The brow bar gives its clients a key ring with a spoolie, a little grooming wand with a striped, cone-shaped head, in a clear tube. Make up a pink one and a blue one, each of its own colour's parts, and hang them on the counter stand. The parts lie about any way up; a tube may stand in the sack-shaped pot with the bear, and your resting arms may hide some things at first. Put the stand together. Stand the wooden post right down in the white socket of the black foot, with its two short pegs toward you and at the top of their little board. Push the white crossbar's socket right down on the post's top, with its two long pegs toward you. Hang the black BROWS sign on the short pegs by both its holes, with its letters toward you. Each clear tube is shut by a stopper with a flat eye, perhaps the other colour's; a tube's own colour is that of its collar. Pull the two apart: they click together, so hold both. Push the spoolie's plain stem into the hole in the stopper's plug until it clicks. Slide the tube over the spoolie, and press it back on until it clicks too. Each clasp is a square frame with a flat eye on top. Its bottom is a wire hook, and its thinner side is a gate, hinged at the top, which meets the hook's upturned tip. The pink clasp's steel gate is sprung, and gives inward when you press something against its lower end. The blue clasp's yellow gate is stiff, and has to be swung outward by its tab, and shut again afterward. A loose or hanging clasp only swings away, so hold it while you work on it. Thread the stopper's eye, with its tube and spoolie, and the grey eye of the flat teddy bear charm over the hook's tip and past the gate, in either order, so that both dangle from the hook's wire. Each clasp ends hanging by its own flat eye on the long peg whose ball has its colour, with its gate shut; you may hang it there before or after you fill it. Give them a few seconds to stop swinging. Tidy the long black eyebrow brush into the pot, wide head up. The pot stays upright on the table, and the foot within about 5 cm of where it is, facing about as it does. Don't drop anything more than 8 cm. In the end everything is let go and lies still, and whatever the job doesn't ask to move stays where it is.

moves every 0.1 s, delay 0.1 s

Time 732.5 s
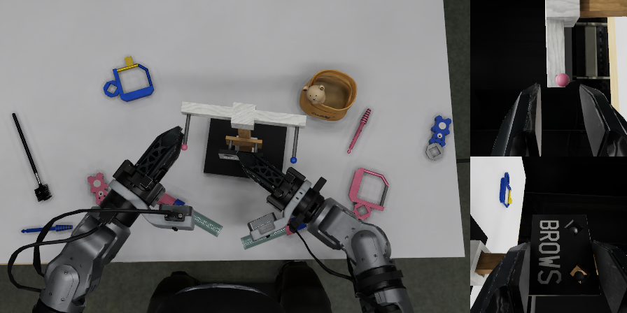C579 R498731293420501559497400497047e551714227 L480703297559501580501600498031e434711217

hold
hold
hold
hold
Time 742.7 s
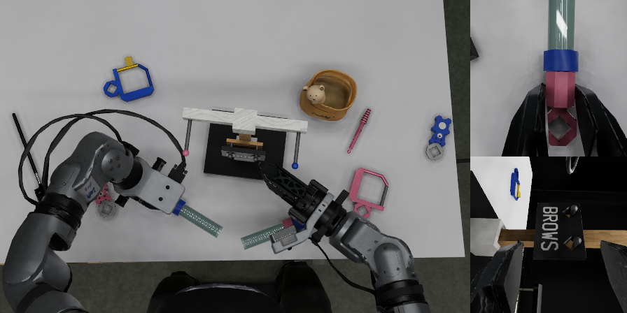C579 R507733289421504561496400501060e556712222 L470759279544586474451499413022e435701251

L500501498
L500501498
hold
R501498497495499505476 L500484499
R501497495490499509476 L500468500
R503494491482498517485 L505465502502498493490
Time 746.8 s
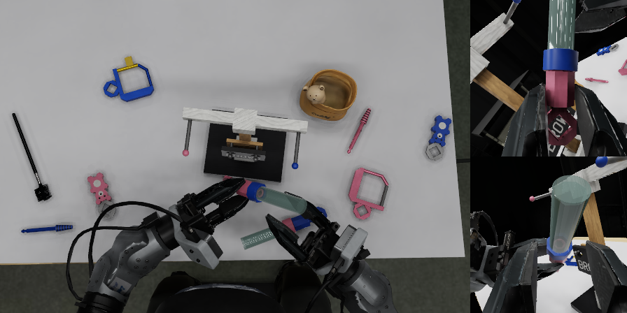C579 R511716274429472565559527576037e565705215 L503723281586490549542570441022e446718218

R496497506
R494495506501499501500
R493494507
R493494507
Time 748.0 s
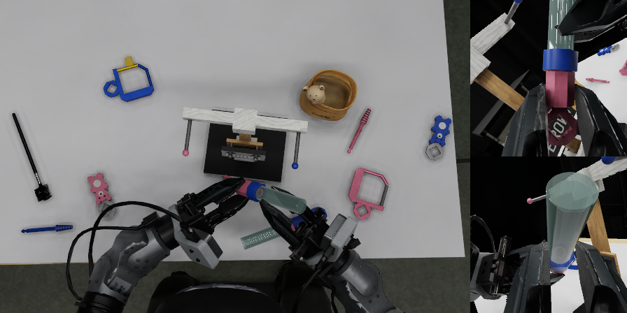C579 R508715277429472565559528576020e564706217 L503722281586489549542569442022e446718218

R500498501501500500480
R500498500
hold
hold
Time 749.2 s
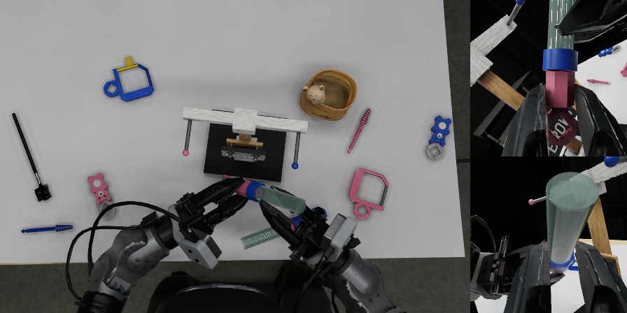C579 R509714276429472564558527577020e564706217 L503722280587487548542570442022e446718219

R508494498 L491509505499499501490
R509494498 L490510506
R507499497 L494503503
R506502498 L496499503
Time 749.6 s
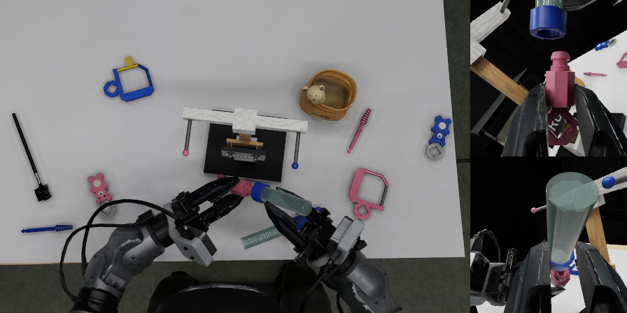C579 R510711276429470564558526577020e566704216 L500726282587491549541570441022e445718220

R504502499 L496498503
R503503500 L497497503
R503504500 L497497503
R503504500 L497496503
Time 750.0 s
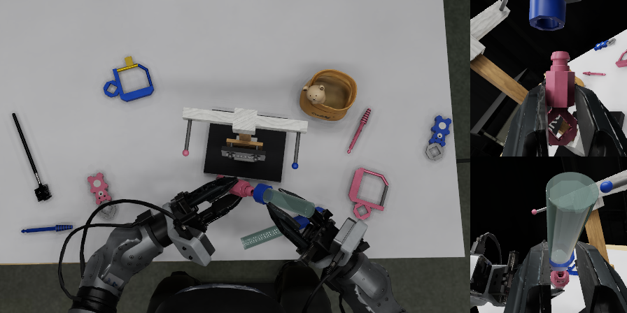C579 R511711275429470564558526577020e566704216 L500726281587491548540570441022e445718221

R503504500 L498496503
R502504500 L498497503
R501503501 L499498502
R501502501
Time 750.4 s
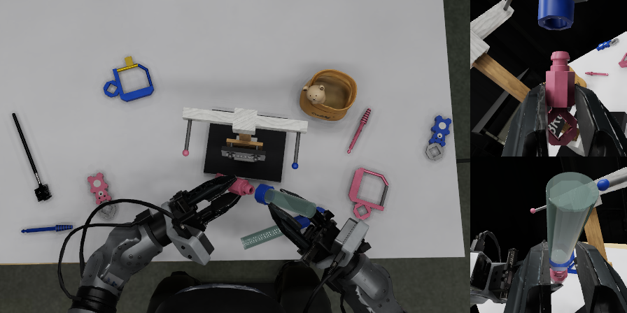C579 R511711275429471564559527576020e566704216 L500725282586489549542570442022e445718221

hold
hold
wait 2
R503510502496501494490 L493498498
R506518505493503489490 L487496496
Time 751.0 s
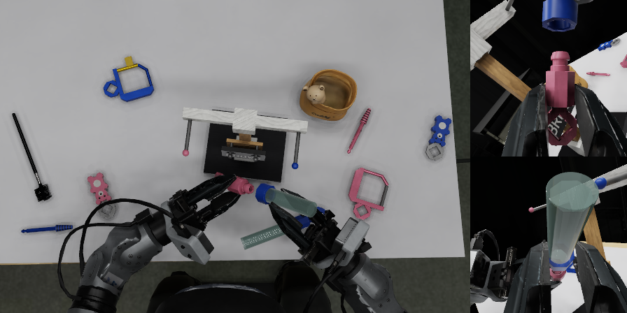C579 R512713276429473565559527576020e567703216 L499725282586489550542570442022e444717220

R512533509488505480490 L475492492
R514541511485506475490 L468489489
R518548512482507470490 L469489491
R518550513481507469490 L476490493
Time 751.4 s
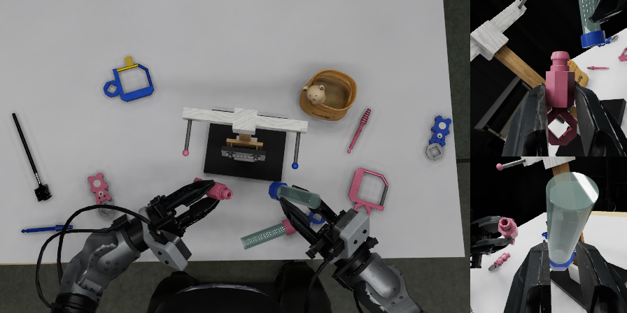C579 R518727279431506573572521566020e571698217 L489723279586490550541570441022e439714218

R518550513481507469490 L487493496
R519550514482508469490 L493497498
R516542510485506474490 L498499499
R513534506487505479490
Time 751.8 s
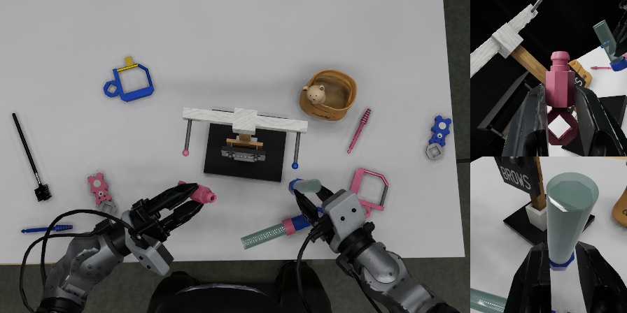C579 R524743284447544572582507556020e573696221 L486721279586488549543569442022e436713217

R507528503492503488490
R503527501497501495490
R501522501
R501515502
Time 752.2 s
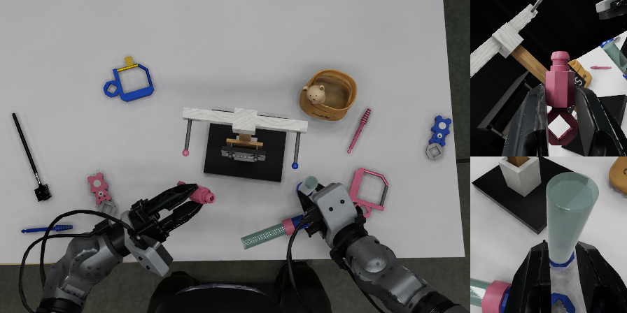C579 R526753284453554570584503554020e572698223 L486721278586489550542569442022e436713217

R500505503
R499501502
hold
hold
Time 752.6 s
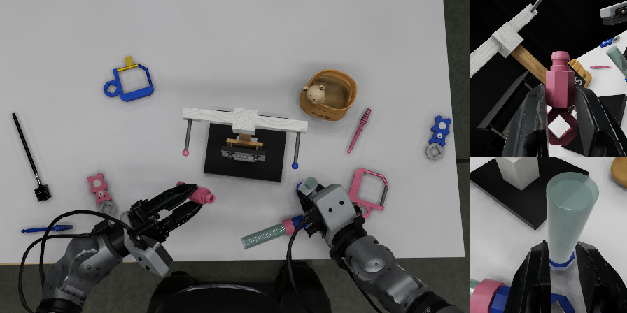C579 R526754284453553571584502554020e570700223 L486721278586489550542569442022e436712217

R500501500500500499516
R500501500500500500516
R500500500500500500514
R499498501
R503492495
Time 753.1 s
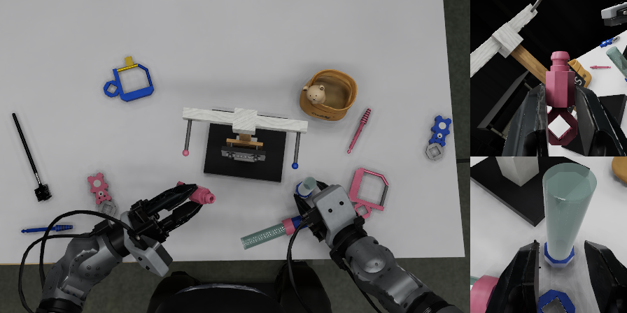C579 R526755284453554570584502554035e571699223 L486721278586489550542569442022e436712217

R507486489
R511481485
R511479486
R517484497497505501489
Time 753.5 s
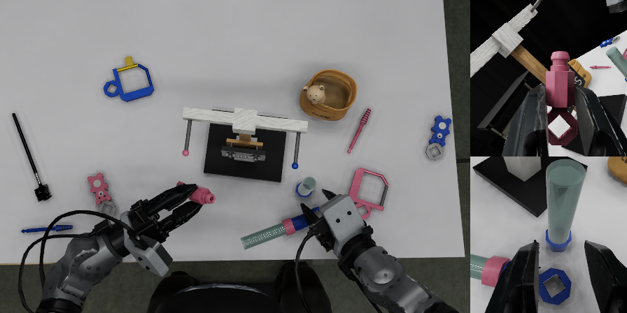C579 R530751278453555569583501555035e574694221 L486721278586489550542569442022e436712217

R524489508494509501489
R542493521487516500493
R555495527483521499500
R563494531481524499500
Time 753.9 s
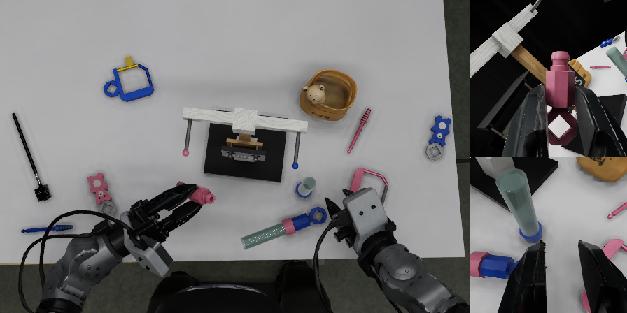C579 R543748283465564569591505541025e577688222 L486721278586489550542569442022e436712217

R564494530480525500500
R568495529479525499500
R569495529479525499500
R570495528478526498500
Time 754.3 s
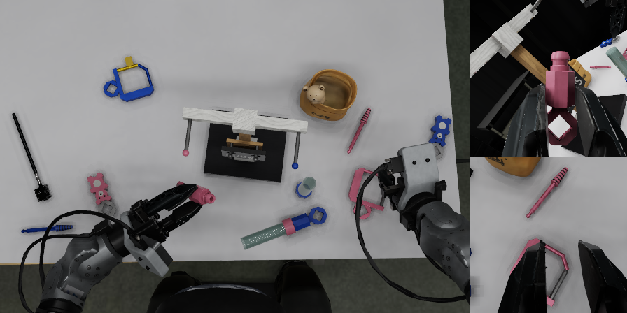C579 R564746294484579559599510514025e578682232 L486721278586489550542569442022e436712217

R571496526477527498500
R549502521475529502500
R531509514473530505500
R492514502477525509500
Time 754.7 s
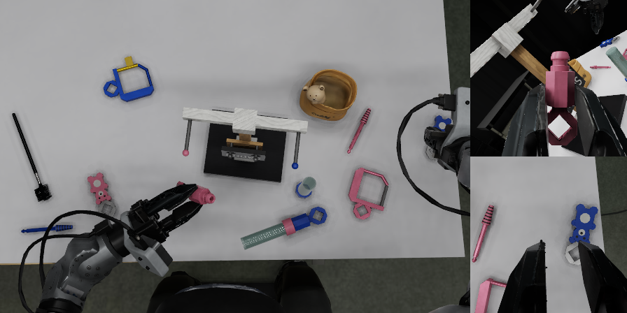C579 R577744308496591541598512483025e572683247 L486721278586489550542569442022e436712217

R468516492482520510500
R445513492490515513500
R430507503496511515500
R439501507499508514500
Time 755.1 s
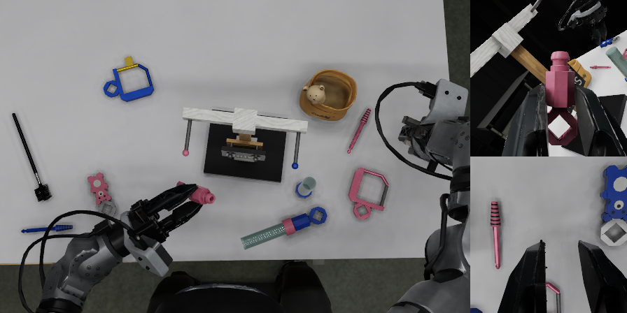C579 R560753304491597523590518461025e563690256 L486721278586489550542569442022e436712217

R452496510501507511500e484523499
R475494509502505506500e489515500
R489493507503502504500
R503491507
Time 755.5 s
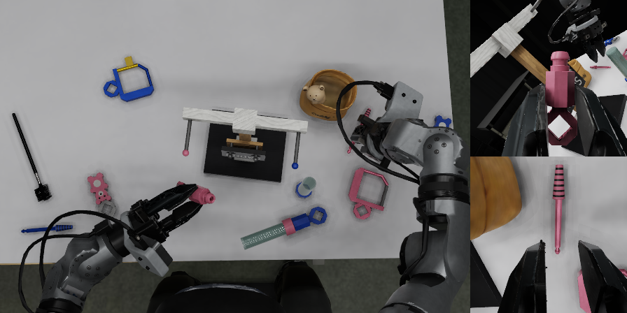C579 R551753305486596524587524456025e560695255 L486721278586489550542569442022e436712217

R500494505
R500494505
R500494505
R499495504
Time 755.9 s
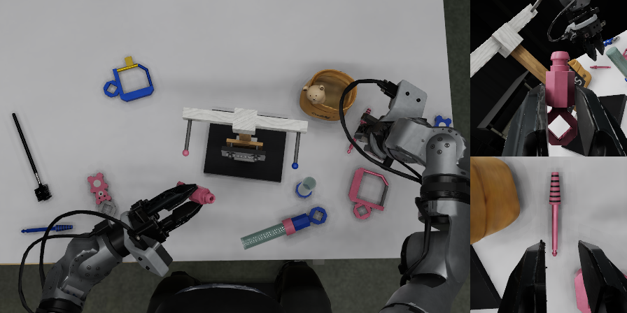C579 R551753305486596524587524456025e560695255 L486721278586489550542569442022e436712217

R498496504
R498497503
R499498502
hold
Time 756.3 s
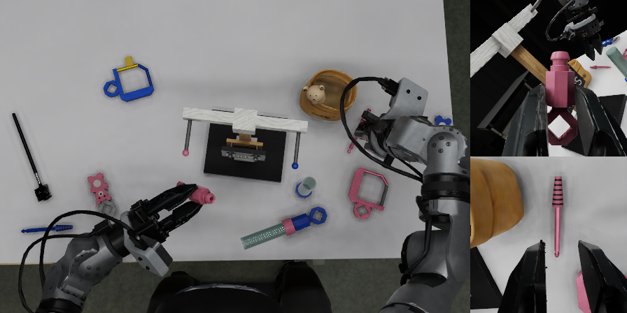C579 R551752306485596525587525457025e560695255 L486721278586489550542569442022e436712217

hold
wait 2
R500503501
R499506502
R500508502
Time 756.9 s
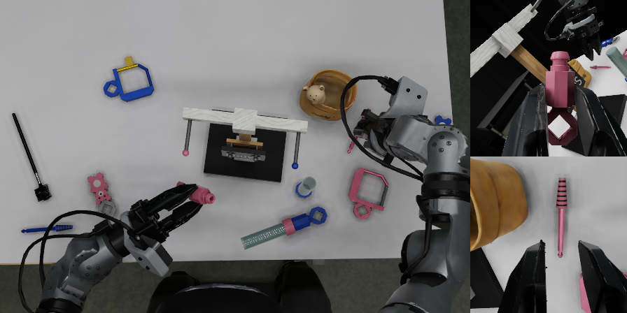C579 R551752307484595526586527457025e560695255 L486721278586489550542569442022e436712217

R499510500
R499511501
R499510501
R500510501
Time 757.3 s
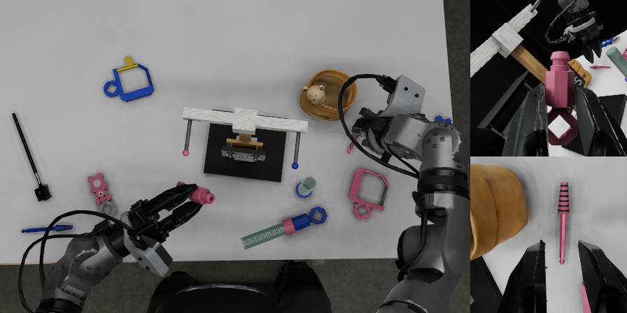C579 R550754308484595526586527456025e558694257 L486721278586489550542569442022e436712217

R499511500
R499510500
R499511500
R500511500
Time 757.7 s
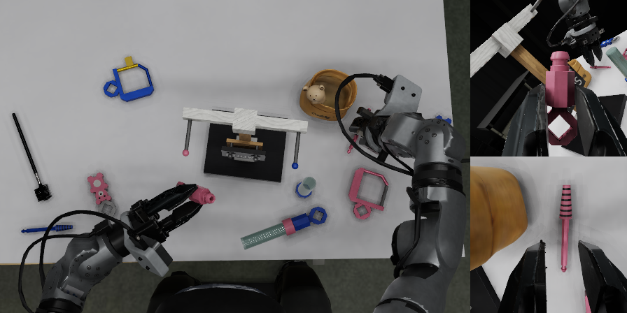C579 R550756309483595526586527456025e557693259 L486721278586489550542569442022e436712217

R500510499
R501509498
R501508498
R501509498
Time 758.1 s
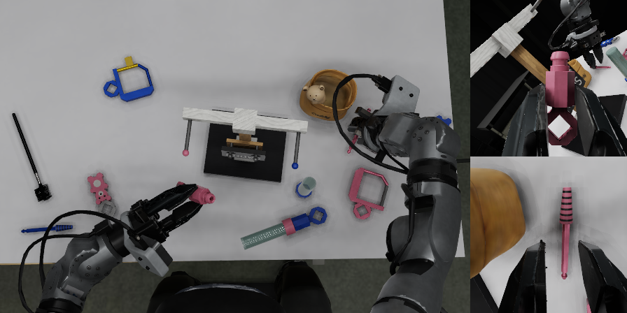C579 R550758309484595526586527456025e555693260 L486721278586489550542570442022e436712217

R501509498
R501509498
R501509498
R501508497
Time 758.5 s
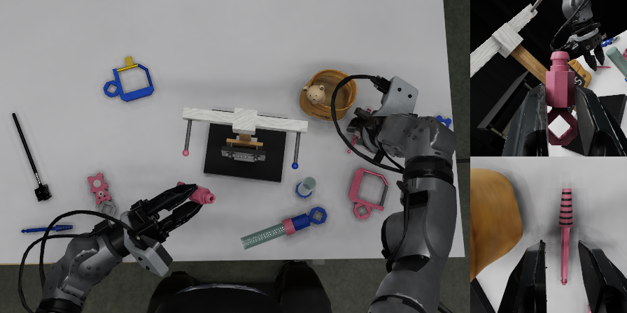C579 R549760310483595527585528456025e554692261 L486721278586489550542570442022e436712217

R501507496499499497500
R500500500500500500500
hold
R500501498
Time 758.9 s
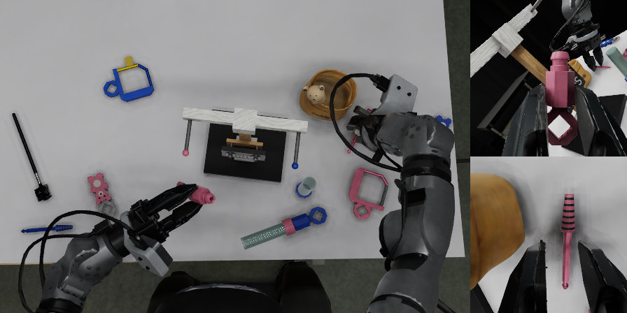C579 R549760310483595527586528456024e553692262 L486721278586489550542570442022e436712217

hold
hold
R500501499499499499475
R500501499499499499475
